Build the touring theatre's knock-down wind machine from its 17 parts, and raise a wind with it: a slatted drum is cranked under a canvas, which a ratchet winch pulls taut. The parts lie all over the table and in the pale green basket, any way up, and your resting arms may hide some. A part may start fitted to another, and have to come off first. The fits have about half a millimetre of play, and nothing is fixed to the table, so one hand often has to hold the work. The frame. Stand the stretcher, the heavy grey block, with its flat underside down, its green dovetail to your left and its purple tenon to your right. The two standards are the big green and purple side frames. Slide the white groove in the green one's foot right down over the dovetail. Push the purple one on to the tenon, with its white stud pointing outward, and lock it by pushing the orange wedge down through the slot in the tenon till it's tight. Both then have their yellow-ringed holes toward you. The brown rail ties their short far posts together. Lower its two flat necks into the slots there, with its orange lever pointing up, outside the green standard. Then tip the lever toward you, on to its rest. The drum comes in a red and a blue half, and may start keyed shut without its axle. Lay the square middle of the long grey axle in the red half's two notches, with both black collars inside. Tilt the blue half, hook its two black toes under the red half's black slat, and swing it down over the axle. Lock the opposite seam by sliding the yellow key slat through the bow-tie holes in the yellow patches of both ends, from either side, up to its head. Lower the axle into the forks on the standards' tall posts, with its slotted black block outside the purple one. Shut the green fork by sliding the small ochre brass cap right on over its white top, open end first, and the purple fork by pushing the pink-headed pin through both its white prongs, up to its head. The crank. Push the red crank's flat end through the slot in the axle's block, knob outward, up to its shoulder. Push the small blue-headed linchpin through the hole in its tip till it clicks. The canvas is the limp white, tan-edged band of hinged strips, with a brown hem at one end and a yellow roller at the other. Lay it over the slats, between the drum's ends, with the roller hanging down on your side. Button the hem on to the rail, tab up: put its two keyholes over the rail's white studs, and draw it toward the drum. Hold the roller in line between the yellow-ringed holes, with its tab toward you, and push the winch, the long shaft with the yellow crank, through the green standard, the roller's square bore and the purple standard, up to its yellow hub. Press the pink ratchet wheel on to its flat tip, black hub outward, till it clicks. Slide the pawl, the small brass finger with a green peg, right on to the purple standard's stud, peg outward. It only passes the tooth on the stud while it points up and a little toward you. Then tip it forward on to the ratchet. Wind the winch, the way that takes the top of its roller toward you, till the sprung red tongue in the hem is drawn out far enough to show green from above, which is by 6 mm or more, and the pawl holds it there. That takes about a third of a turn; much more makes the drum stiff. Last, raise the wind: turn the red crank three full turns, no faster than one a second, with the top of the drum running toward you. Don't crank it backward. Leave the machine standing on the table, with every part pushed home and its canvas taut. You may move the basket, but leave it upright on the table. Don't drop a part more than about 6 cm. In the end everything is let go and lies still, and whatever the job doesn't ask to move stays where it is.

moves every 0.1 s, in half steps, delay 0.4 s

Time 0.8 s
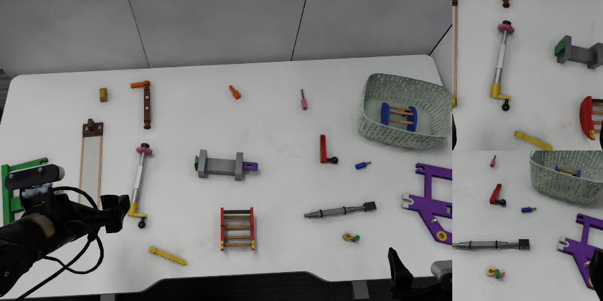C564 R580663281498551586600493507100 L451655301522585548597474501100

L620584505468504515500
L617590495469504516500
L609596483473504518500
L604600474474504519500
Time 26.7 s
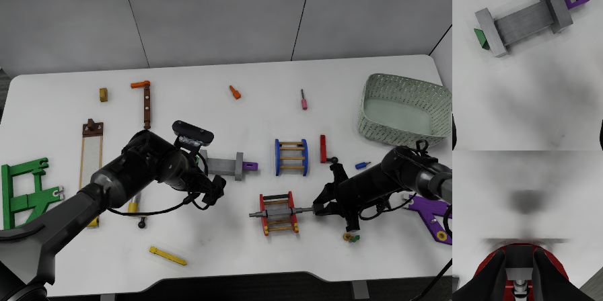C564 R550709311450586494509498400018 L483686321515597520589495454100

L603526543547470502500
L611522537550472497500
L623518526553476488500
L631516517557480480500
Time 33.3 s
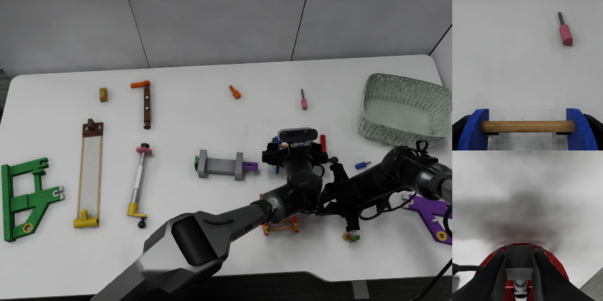C564 R550709311450586494509498400018 L536708354503561579600499497072

L466456442499498498490
L471462433496496498490
L474476427482490500490
L473490423466482500490
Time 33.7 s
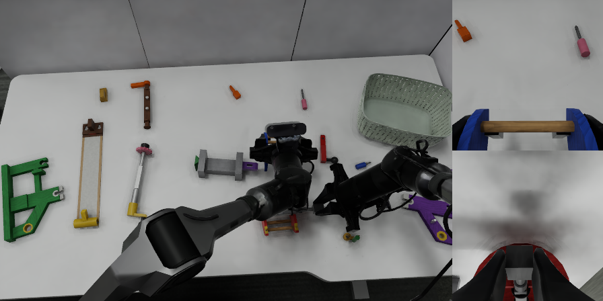C564 R550709312450586494509498400018 L527699351501562579600500499072

L481504408449482499490
L492512396439484500490
L507512394438492498490
L514512393439498497490
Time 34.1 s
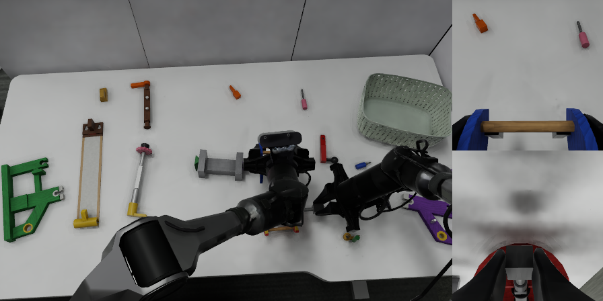C564 R550709312450586494509498400018 L525694341501566575600498501072

L510524426458500497490
L504536459477500498490
L500526484492500499490
L495520494
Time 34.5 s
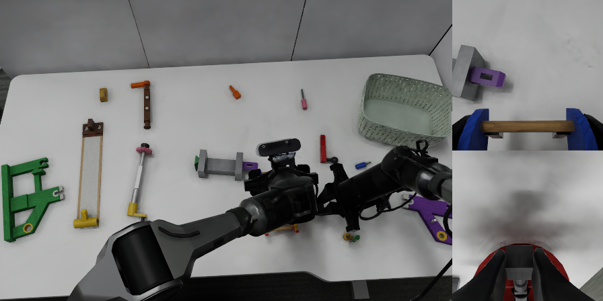C564 R550709312450586494509498400018 L524696325497586550599498510072

L496516495
L496512495
L496512495
L495512497
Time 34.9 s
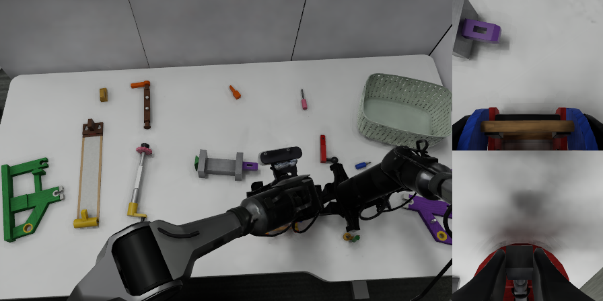C564 R550709312450586494509498400018 L526698318498592539600498510072

L497510497
L499508498
L497504500
hold
hold
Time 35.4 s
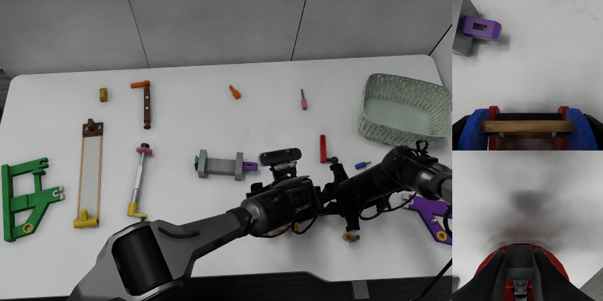C564 R550709312450586494509498400018 L525699318498592538600498509072

hold
hold
L504498499
L507498496
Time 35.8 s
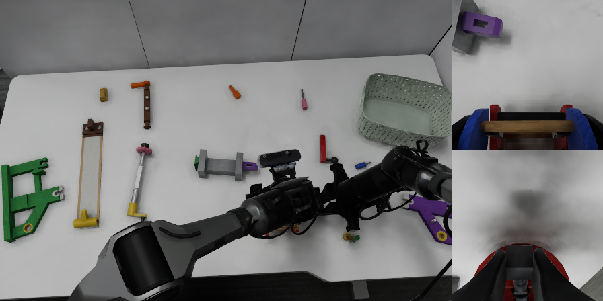C564 R550709312450586494509498400018 L525700317497593538600499510072

L506498498
L506498498
L506496498
L506496498
L506496498
L505496496
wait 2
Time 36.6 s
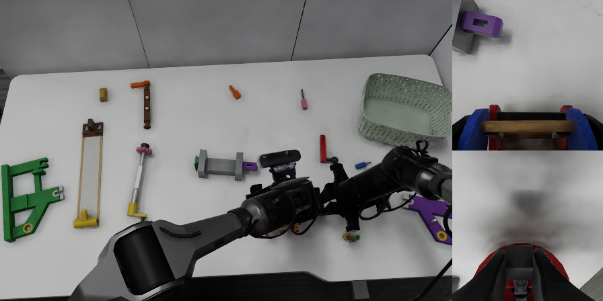C564 R550709312450586494509498400018 L525700318497593538599499510072

hold
hold
hold
L497500500501500502490
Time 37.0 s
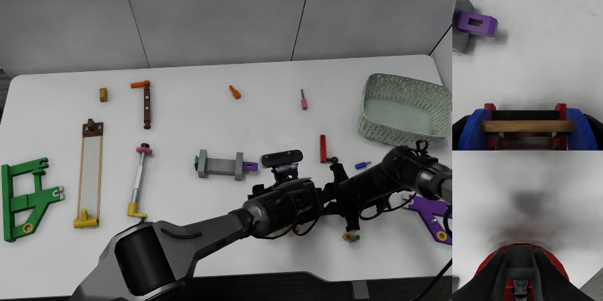C564 R550709312450586494509498400018 L526700317498592538600498510072

L497502500
hold
hold
L496502501
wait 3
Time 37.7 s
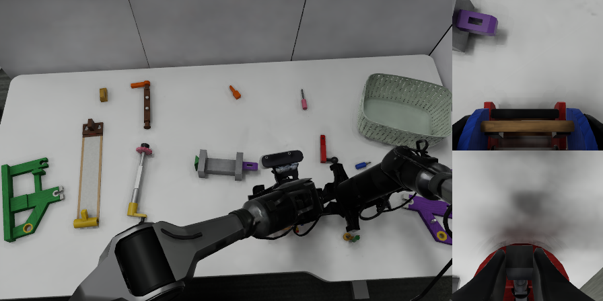C564 R550709312450586494509498400018 L526700317498593538599498510072

hold
hold
hold
hold
L501500502
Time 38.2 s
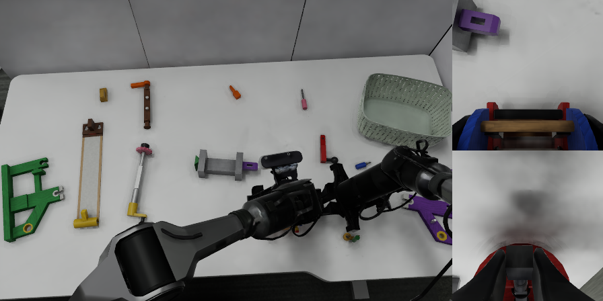C564 R550709312450586494509498400018 L526701317497592538599499510072

L503502500
L501502502
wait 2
L500504503
L500504503
L501506502
L501506502
L503506500
L503506500
L503508500
L503506500
L501504502
hold
L500504503
L498506501
L498506501
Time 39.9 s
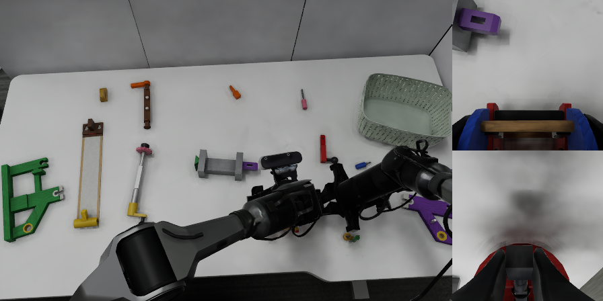C564 R550709312450586494509498400018 L526701317497592538599499510072

L498506501
L498506501
L498508501
L500512500
L498514501
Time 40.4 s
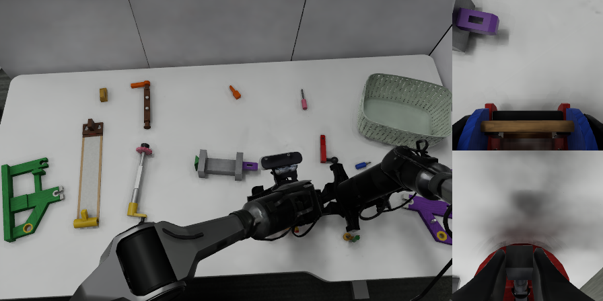C564 R550709312450586494509498400018 L526702317497592538600499510072

L498514501
L498510501
L498506501
L497504503
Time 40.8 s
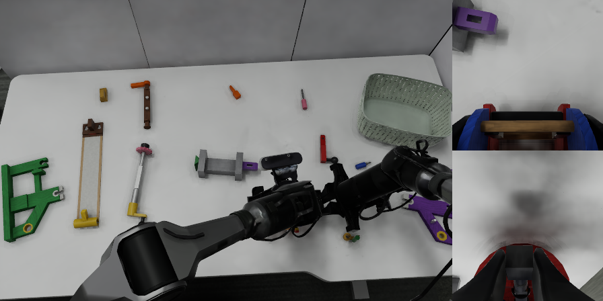C564 R550709312450586494509498400018 L526702317497592538600499510072

L497502503
L495504507
L495502510
L496502511
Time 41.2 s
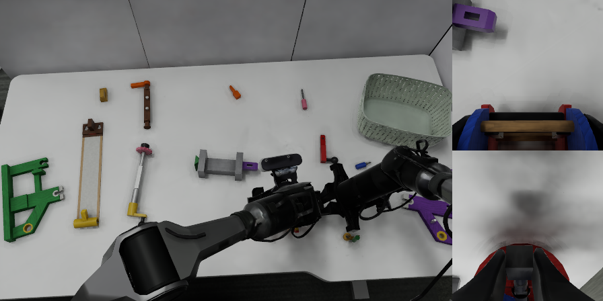C564 R550709312450586494509498400018 L526704317497592538600499510072

L496502511
L498500513504500502490
L500500513
L499500511506500500490
L499498508506500500490
L500498506511500501490
L498498504514498501490
L498498504518498500490
L498498501520498501490
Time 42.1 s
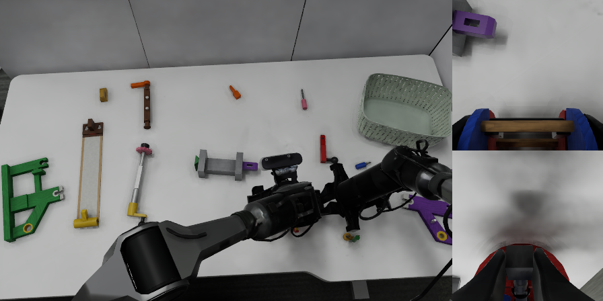C564 R550709312450586494509498400018 L526704319497591541600499509072

R499502496 L498496501520498501490
R499502496 L497496500520498501490
R499502496 L497496500517498501490
R499502496 L496498498517498501490
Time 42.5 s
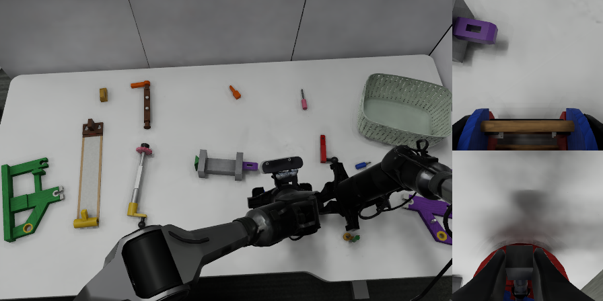C564 R550709312450586495508499400018 L526704319496587549600500509072

L496498498518500503490
L496500498520500501490
L496500501520498501490
L496502501520498501490
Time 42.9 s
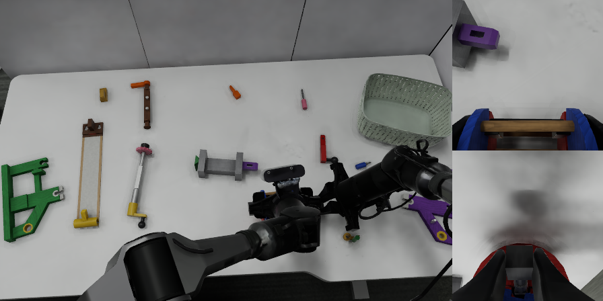C564 R550709312450586495509499400018 L526704318495583556600499510072

L496502501517498501490
L497504500514498501490
L498504501508496501490
L498502501506498500490
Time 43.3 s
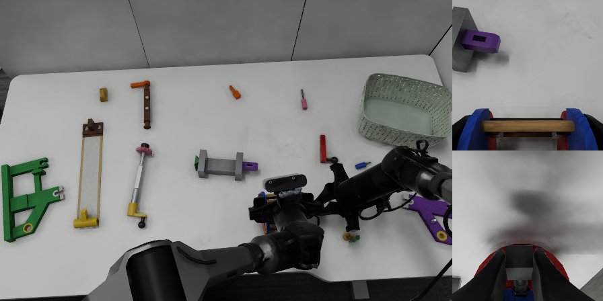C564 R550709312450586494509498400018 L526704317495576565600499509072

hold
L498502501
L498504501
hold
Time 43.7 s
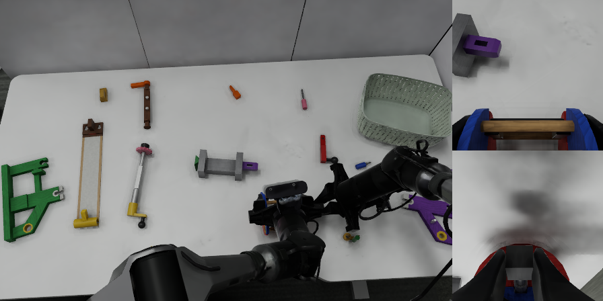C564 R550709312450586494509498400018 L526704317495571570600499509072

hold
hold
hold
hold
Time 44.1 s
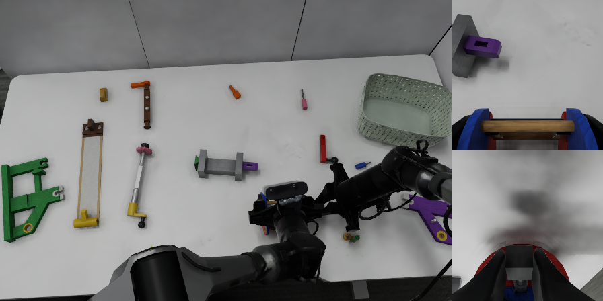C564 R550709312450586494509498400018 L526704317494571570600499509072

hold
R500500500500500500514 L498500501500500500514
R500500500500500500513 L500498500500500500510
R513474502500500500509 L501478480500500500507
R524448503 L501456462
R517436504507488499521 L501438446
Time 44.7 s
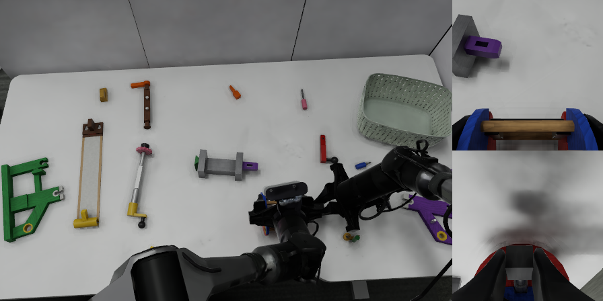C564 R550709312450586494509498400019 L526704317494571571600499509072

R505434506515478495521 L502428438
R484446506522460492510 L481426456495500507500
R467454507529448488500 L460430479492498509500
R454456508534440487500 L428430514486496512500
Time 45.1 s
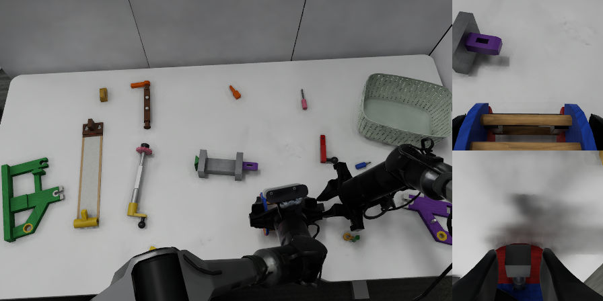C564 R552707312451587494511499401034 L526702315494570571599498510081

R451456508536436487500 L402434539480494514500
R448454510539436487500 L377438556476494515500
R445452510541436489500 L364438559475494514500
R443448510543436489500 L359440547474496512500
